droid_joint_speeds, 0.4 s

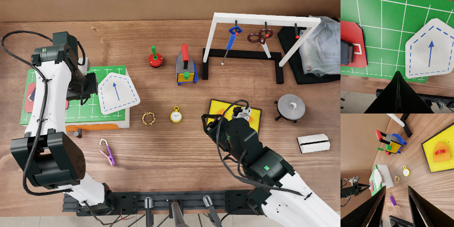R joints 38 48 32 -21 4 77, 239 -85 182, 68 42 -60, -34 -55 -77, 42. L joints 7 104 92 -76 -1 -1, 340 300 165, 3 1 -100, 15 -99 0, 0. Camera 25 35 903, 32 0 -95, -2 -100 0

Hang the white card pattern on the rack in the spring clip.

[0.37, 0.40, -0.21, 0.87, 0.27, 0.28, 0.56, 0.00, 0.00, 0.00, 0.00, 0.00, 0.00, 1.00]
